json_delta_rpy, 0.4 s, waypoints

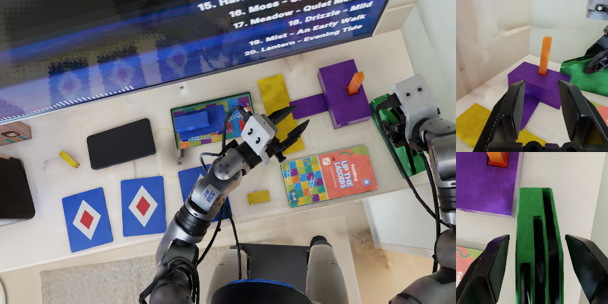R 367 -230 65, 46 20 -87, 40 -91 0, 53. L 359 -44 109, 64 -77 -9, -76 -64 10, 33. Camera 156 -6 850, 18 12 -98, 3 -99 -12

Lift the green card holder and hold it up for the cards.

{"right": {"position": {"x": 3.2, "y": 3.1, "z": -8.9}, "rotation": {"roll": 0.2, "pitch": 0.3, "yaw": 0.0}, "grip": 0.14}, "left": {"position": {"x": 0.0, "y": 0.0, "z": 0.1}, "grip": 0.42}}
